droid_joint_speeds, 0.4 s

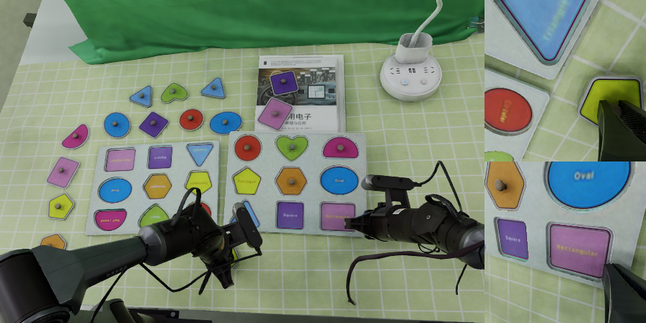R joints 24 87 -27 55 19 -29, 228 -138 24, 25 40 -88, 9 -92 -39, 1. L joints -47 87 -36 5 45 13, 151 147 25, 1 1 -100, -89 -45 -1, 12. Camera 1 -5 837, 41 13 -90, 6 -99 -12

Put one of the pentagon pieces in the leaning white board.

[0.00, 0.00, 0.00, 0.00, 0.00, 0.00, 0.98, 0.23, 0.26, -0.56, 0.28, -0.17, -0.65, 0.92]
